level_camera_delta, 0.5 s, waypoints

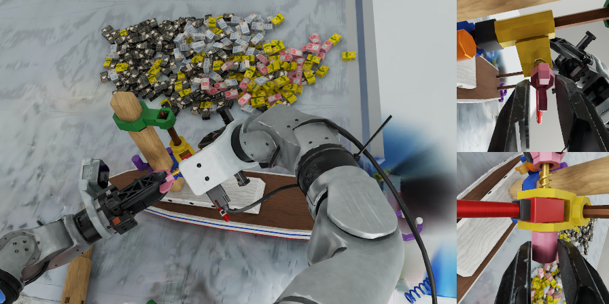R -150 550 388, -66 65 37, -36 -71 60, 19. L -215 551 347, 87 1 49, 10 -98 -16, 17. Camera 717, -17 81 56, 98 21 0

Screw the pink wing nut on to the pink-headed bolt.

R500500500500500500481 L509501505500500500483
